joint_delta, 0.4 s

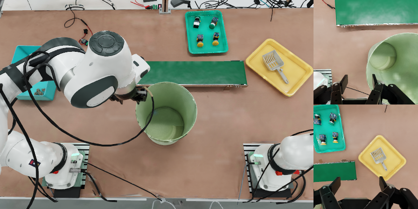R joints -5 7 3 -89 0 94 3, 591 -542 413, -4 1 -100, -7 -100 0, 89. L joints -24 -29 -33 -130 -16 104 -48, 188 145 368, 0 2 -100, -2 -100 -2, 60. Camera -47 29 1034, 32 2 -95, 0 -100 -2

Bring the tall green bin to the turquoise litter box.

L496498483502488508473499
